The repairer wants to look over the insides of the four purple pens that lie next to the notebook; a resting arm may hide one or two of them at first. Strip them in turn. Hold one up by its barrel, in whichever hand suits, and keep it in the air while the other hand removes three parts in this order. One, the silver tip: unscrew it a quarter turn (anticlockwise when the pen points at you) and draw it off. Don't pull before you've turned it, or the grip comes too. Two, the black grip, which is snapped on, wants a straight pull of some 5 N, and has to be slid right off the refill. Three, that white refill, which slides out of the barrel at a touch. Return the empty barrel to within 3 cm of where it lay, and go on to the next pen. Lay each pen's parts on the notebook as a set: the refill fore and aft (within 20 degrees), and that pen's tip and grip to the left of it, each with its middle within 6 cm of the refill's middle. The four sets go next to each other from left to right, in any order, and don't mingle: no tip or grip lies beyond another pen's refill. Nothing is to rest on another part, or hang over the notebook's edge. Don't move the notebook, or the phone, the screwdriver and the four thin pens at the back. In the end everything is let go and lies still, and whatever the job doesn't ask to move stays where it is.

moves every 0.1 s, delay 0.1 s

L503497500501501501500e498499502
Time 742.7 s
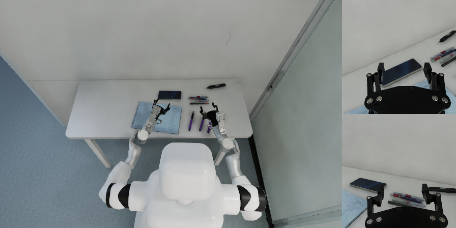C557 R556750429468491594595492531067e596762288 L490756440543495590589520459068e428761308

L513488499503505503500e492495508
L525477496505510507500e484488516
L535468492507514510500e477481523
L540468487508517514500e470473527
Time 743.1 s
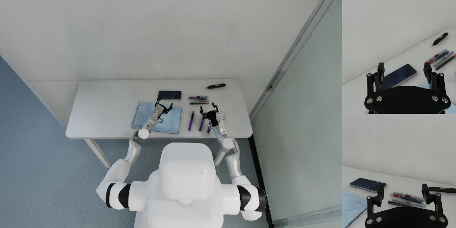C557 R556750429468491594595492531067e596762288 L499749438554493584582529450068e423756313

L539473481508519517500e466465529
L532482476508519520500e462457527
L520493474506518523500e461451523
L505505473504516524500e461446516
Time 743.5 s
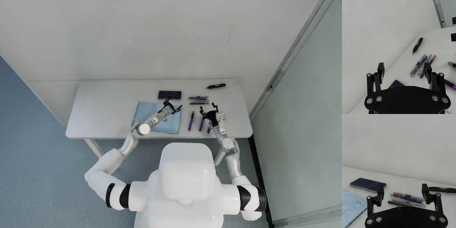C557 R556750429468491594595492531067e596762288 L513742428575502566555553435068e410741322

L487513475501512524500e462443508
L471520476499509524500e464442499
L458522479497505522500e468444490
L448522481496502519500e472450482
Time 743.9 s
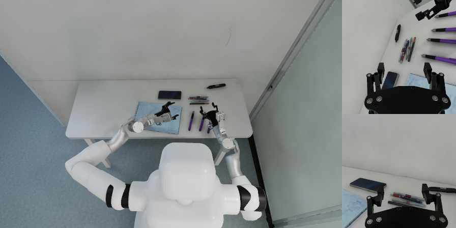C557 R556750429468491594595492531067e596762288 L504749419579527555527565429068e397720324

L444519482495499516500e477457476
L445516483494497513500e481464473
L450512484494496510500e486472474
L458508486495496506500e490479476
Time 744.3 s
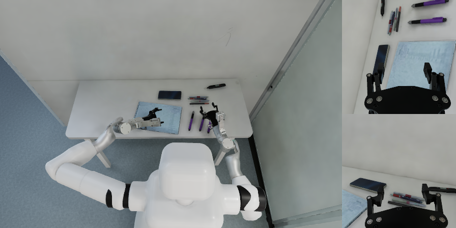C557 R556750429468491594595492531067e596762288 L483757412571546553516564425068e389706316

L469505489496496504500e493486481
L482503493498498502500e496492488
L493501497e499497495
L498500499
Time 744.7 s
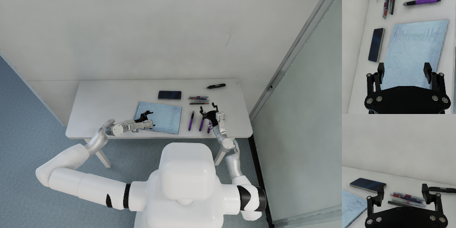C557 R556750429468491594595492531067e596762288 L475758410568550554516562423068e386701310

hold
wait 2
R498497501e501500502
R491489503501499503500e502499507
R481476506502498507500e504498515
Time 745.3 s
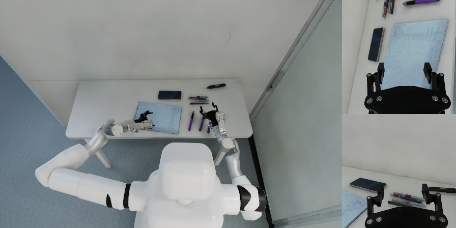C557 R555749429468491594595493531067e597762290 L475758410568550554516562423068e386701310

R472467507503498509500e506496522
R464462507502497510500e509493529
R457462505500495511500e510490534
R453465503498495510500e511487537
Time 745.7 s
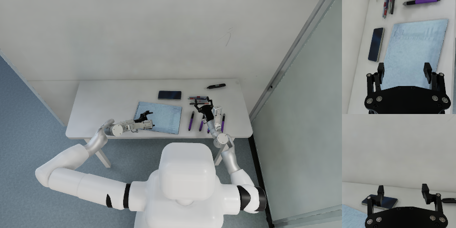C557 R543736433467484593594508534067e600759300 L475758410568550554516562423068e386701310

R452474499495495508500e512483539
R452485496492495506500e513479540
R456498493489495503500e514475540
R461512491486496499500e514471538
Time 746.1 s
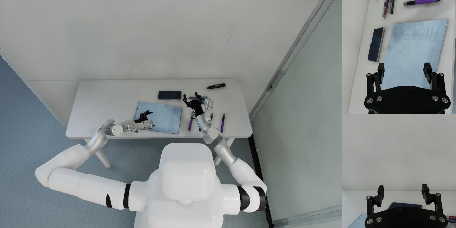C557 R525730433464492593590523537067e605751314 L475758410568550554516562423068e386701310

R471525489484499495500e514469536
R482535487484501491500e513467532
R494543485483502488500e514466528
R508548485483504485500e513466523
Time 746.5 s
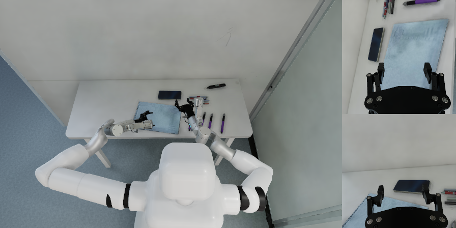C557 R518745429466519592593524529067e611739327 L475758410568550554516562423068e386701310

R519547485485505484500e512467519
R527543486487506484500e511470515
R531537487488507485500e509474512
R530529489490506487500e507478508
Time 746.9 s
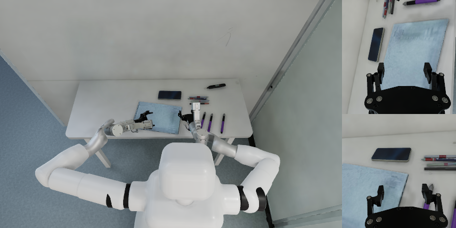C557 R528764423482545588598509516067e616728333 L475758410568550554516562423068e386701310

R525520492494504490500e506484505
R516511495497503494500e504490503
R506505497e502496501
hold
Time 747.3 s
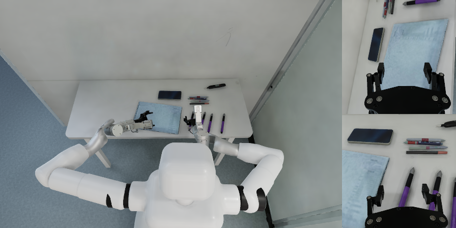C557 R535770420490552585599501511067e617723335 L475758410568550554516562423068e386701310

hold
hold
hold
R500507502500502500460
R500514504500505500460
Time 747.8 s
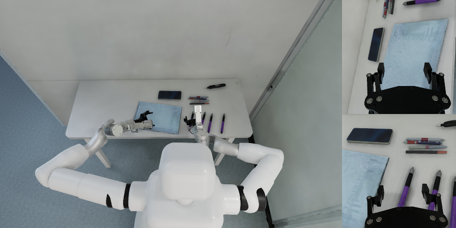C557 R535770421491551585600501510057e615724336 L475758410568550554516562423068e386701310

R501530507499510500468
R501542508499514500487
R501543505499512499500
R501538502499509499500
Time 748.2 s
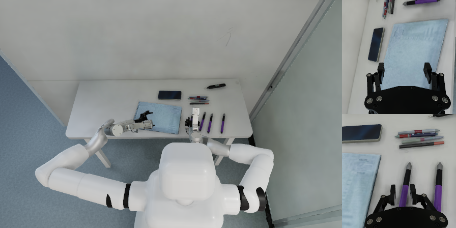C557 R535783423505552585600501494025e608731338 L475758410568550554516562423068e386701310

R502524502500505500500
R501515500
R501506500
R500503499
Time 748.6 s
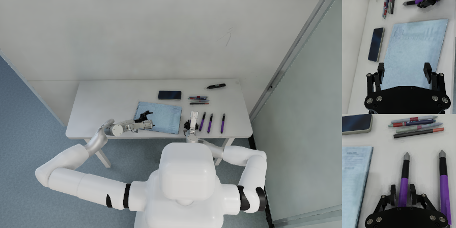C557 R535789424508552585599501490025e603735338 L475758410568550554516562423068e386701310

hold
hold
hold
R500502500499500500475 L500500500500500500460
R500502500499500500475 L500500500500500500460
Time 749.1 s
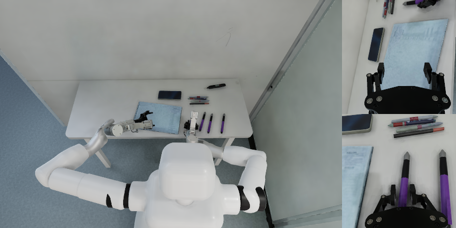C557 R535790424508552585599501490015e603735338 L475758410568550554516562423058e386701310

R500501500500500500486 L500500500500500500471
R500501500500500500487 L500500500500500500490
R500496499500500499487 L501501500
R500492499500499499487
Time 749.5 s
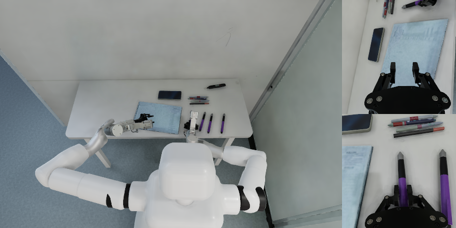C557 R535790424509552585599501490014e605734338 L475758410568550554516562423029e386701310

R498483500500491498490 L502502500
R498476502501485497490 L503503501
R497473503502478496490 L504504501
R494475501502473494490 L503504501
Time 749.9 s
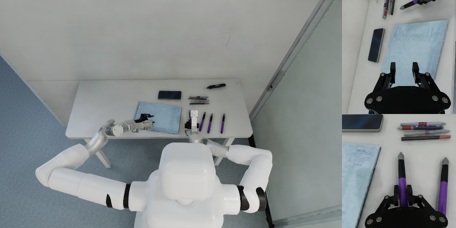C557 R533784423492553585599497511014e611728337 L476758410568550554516562423029e386701311

R495476501503473493490 L502505501
R492477501504472494490 L502505501
R490478501505472495490 L503505501
R490480501505473494490 L503504502
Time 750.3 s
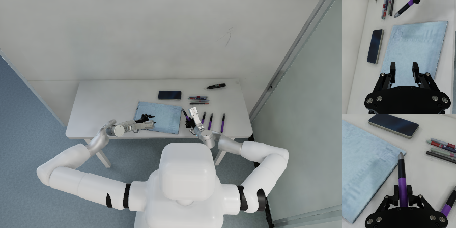C557 R528776422462552577585488550014e621716334 L477759410568550554516562423029e386702312

R488482501505473494490 L503504502
R487483502506473495490 L502505502
R487485502507473496490 L502505501
R486486502507473497490 L502505501
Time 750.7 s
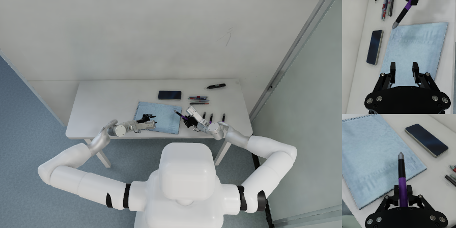C557 R522771420437551559557479579014e623708336 L478760410568550554516562423029e387702313

R484488502507473497490 L503504502
R484488502507473497490 L503504502
R483489502508472498490 L503504501
R483490502508472499490 L503504501
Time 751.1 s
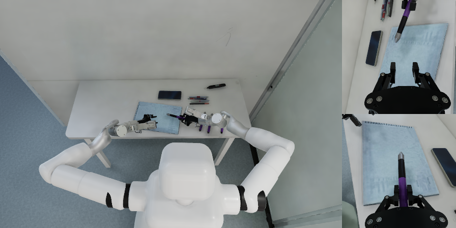C557 R514768418419549532519470593014e617705342 L480761410568550554516562423029e387703314

R484492502507474500490 L503503501
R484493503507475500490 L503503502
R488494504506482500490 L502503501
R492495505505488500490 L501503501
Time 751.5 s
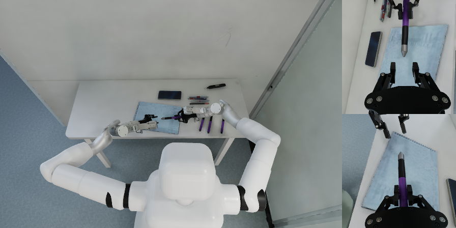C557 R507766417412548506486462591014e605706350 L481762411568550554516562423029e388703315

R497497503502494501490 L500502501
R498497503
R500498502 L500502501
R499497502
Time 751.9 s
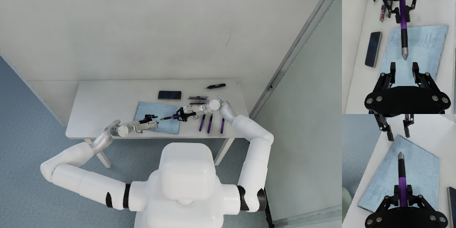C557 R507766417412548502481461590014e601707352 L481762411568550554516562423029e388703315

R498497501
R499497501
R499498500
hold
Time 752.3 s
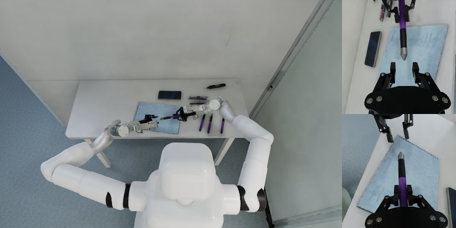C557 R506765417412547502481460590014e600707352 L481762411568550554516562423029e388703316

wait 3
L504503503
L509505506
L517509510
L522512513499500500500
L518510509
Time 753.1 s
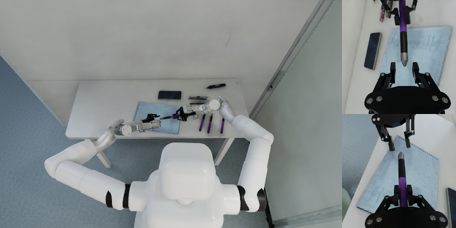C557 R506765417412547502481460590014e600707352 L486766415567550554516562423029e390705321

L511505505
L504502502500500500472
L502501501500500500472
L501500500500500500482
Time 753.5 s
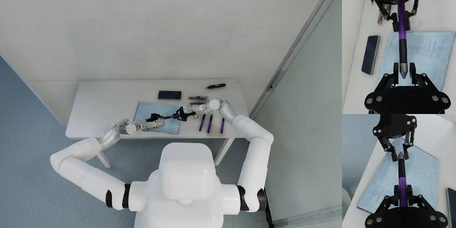C557 R506765417412547502481460590014e601707352 L489767416567550554516561423014e392706324

L500500500500500500487
L500500499500500500487
L500500499500500500487
R500500500505500501490 L501500499496500499490
R500500500509500502490 L501500499492500498490
R500499501517501505490 L501499501484500496490
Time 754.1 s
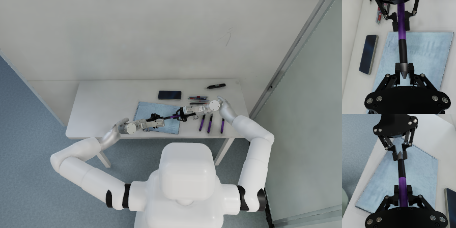C557 R506766417412546505481454587014e603707351 L489767416568553551517557419014e393706326

R500499501525501507490 L501499501477500494490
R501498500527501508490 L502498500475500493490
R501499500527501508490 L502498500474501493490
R501499500528501508490 L502498500473501493490
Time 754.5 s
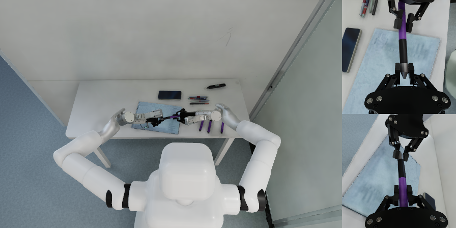C557 R506766417408534521486423562014e609709347 L489768415572562530521522405014e397705331

R502499501528501509490 L503498501473500493490
R502499501526501508490 L503498501475500494490
R501500502526501508490 L502498502475501494490
R501500502519501506490 L502498502482500495490
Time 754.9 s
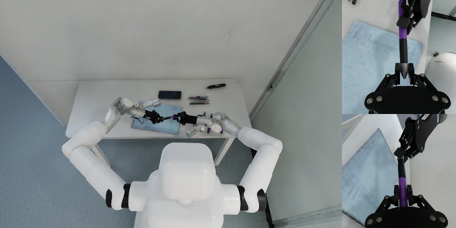C557 R506765417406514531494403525014e611714344 L489767415577563505520483404014e403705340

R501501503512501504490 L502500502488500497490
R500500501506501502490 L498500500494500498490
L496500500
L486500496
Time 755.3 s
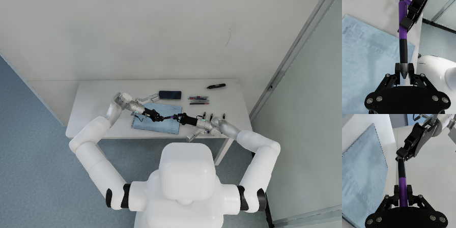C557 R506766417406507532497401514014e610717344 L489767415579561499520472406014e407706343

L476500494
R501501502 L466501496502493501490
L462501499504487501490
L459503504505480502490
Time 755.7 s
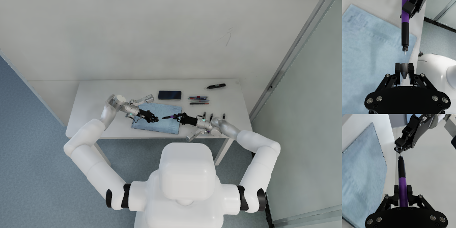C557 R507766417406507533497401514014e611717344 L478768414578562507528475407014e401705336

L460504510506475503490
L463507514506473503490
L465509516506473504490
L469515517506473505490
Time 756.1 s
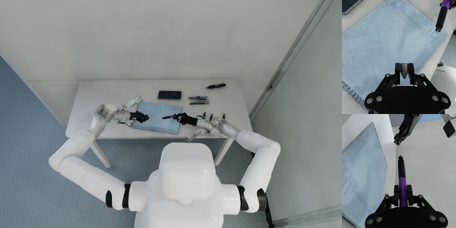C557 R507766417406507533498401514014e610717344 L462772422565564541563485423014e392705324

L472518517505474505490
L478524514504474505490
L482528513504474506490
L492529506503481504490
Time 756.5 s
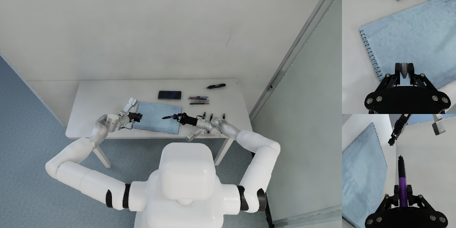C557 R507766417406507533498401514014e610717344 L450781430537564567589497454014e391708320

L500526502502487503490
L502518501500493501490
L505511499
L501503501
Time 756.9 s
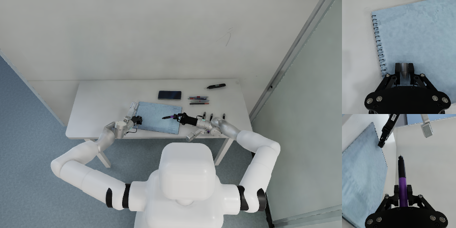C557 R507766417406507533498401514014e610717344 L451789430528564572593500464014e392712322

hold
hold
hold
L500495501501500500514
L500491501501501500510
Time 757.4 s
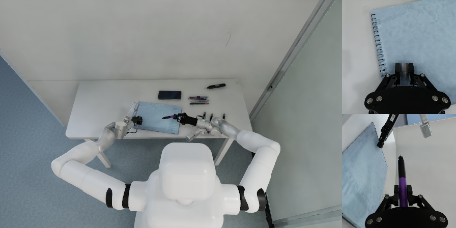C557 R507766417406507533498401514014e610717344 L451789430528564572593499464014e392711321

L504479498501508500508
L506469496500514500500
L512463493501520500500
L518462489502524500500
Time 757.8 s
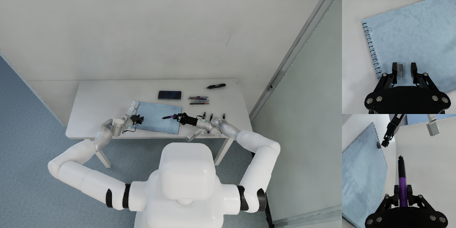C557 R507766417406507533498401514014e610717344 L455780427542564564584499446023e391708320

L524467485502526500500
L528473483501526500500
L532479484501526500505
L536481485501527499505
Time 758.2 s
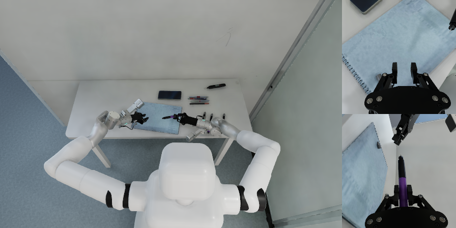C557 R507766417406507533498401514014e610717344 L467769419564563544557499418024e391705322

L538485488501527499500
L538487492501526499500
L530492497501519500500
L521495501501512500500
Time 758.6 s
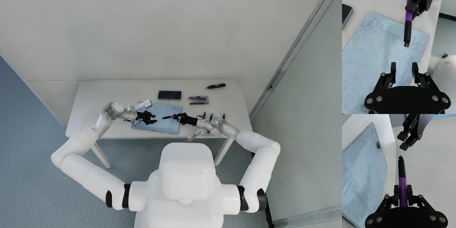C557 R507766417406507533498401514014e610717344 L481765414576562520526500403027e395704329

L510498501500506500500
L504498502
hold
hold
